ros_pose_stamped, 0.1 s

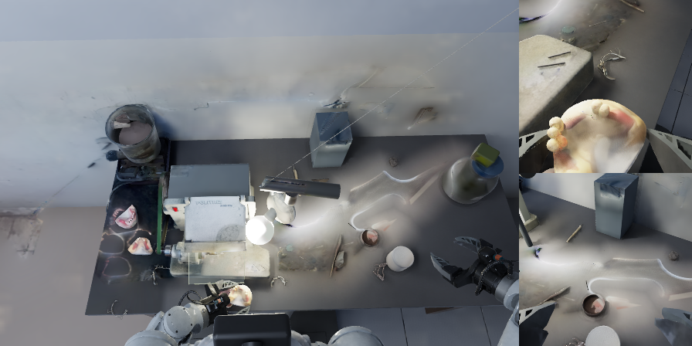R 260 -504 298, 69 41 -59, 50 -87 -1, 79. L 186 45 56, 37 -67 -65, -88 -48 0, 70. Camera 32 -14 1251, 44 -1 -90, -2 -100 0
right_pose: {position: {x: 0.2601, y: -0.5039, z: 0.2982}, orientation: {x: -0.863, y: -0.227, z: -0.434, w: 0.122}}
right_gripper: {position: 0.0788}
left_pose: {position: {x: 0.1860, y: 0.0451, z: 0.0563}, orientation: {x: 0.781, y: -0.464, z: 0.360, w: 0.212}}
left_gripper: {position: 0.0696}

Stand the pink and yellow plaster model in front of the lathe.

left_pose: {position: {x: 0.1916, y: 0.0025, z: 0.0503}, orientation: {x: 0.780, y: -0.477, z: 0.348, w: 0.208}}
left_gripper: {position: 0.0284}
